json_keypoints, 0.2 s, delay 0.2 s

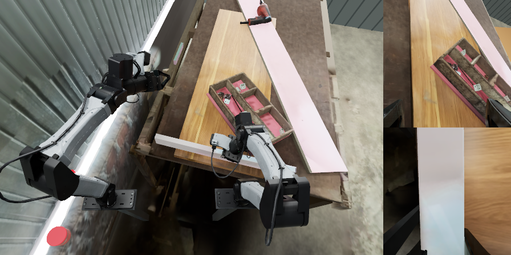R 172 -205 113, 8 33 -94, 96 -27 -1, 23. L 383 53 350, 66 -60 -45, -36 -78 52, 67. Camera -145 -45 922, 48 -2 -87, -1 -100 2
{"right": {"points": [162.7, -244.3, 226.3, 151.4, -199.2, 113.6, 192.8, -210.7, 113.1]}, "left": {"points": [303.9, 125.6, 404.0, 367.4, 19.4, 372.7, 398.7, 87.2, 327.6]}}

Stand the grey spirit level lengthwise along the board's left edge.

{"right": {"points": [204.2, -230.0, 312.0, 220.9, -192.2, 198.9, 238.4, -201.8, 200.1]}, "left": {"points": [303.9, 125.6, 404.0, 367.3, 19.2, 372.9, 398.8, 87.4, 327.5]}}
